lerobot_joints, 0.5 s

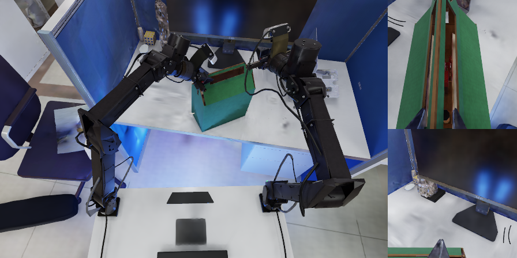R joints 1 71 80 -20 -19 -5, 407 -228 383, 90 37 -24, 38 -92 0, 0. L joints -37 114 120 -46 22 20, 389 -76 275, 30 -75 -59, -93 -37 1, 24. Camera -164 0 858, 50 -2 -86, -3 -100 1
{"right_j1.pos": 0.5, "right_j2.pos": 71.3, "right_j3.pos": 79.6, "right_j4.pos": -20.4, "right_j5.pos": -19.3, "right_j6.pos": -4.7, "right_grip.pos": 0, "left_j1.pos": -37.0, "left_j2.pos": 113.9, "left_j3.pos": 119.7, "left_j4.pos": -45.8, "left_j5.pos": 22.1, "left_j6.pos": 20.3, "left_grip.pos": 28}

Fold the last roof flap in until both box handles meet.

{"right_j1.pos": 0.5, "right_j2.pos": 71.3, "right_j3.pos": 79.6, "right_j4.pos": -20.4, "right_j5.pos": -19.3, "right_j6.pos": -4.7, "right_grip.pos": 0, "left_j1.pos": -37.0, "left_j2.pos": 112.0, "left_j3.pos": 113.8, "left_j4.pos": -41.0, "left_j5.pos": 21.6, "left_j6.pos": 19.9, "left_grip.pos": 7}
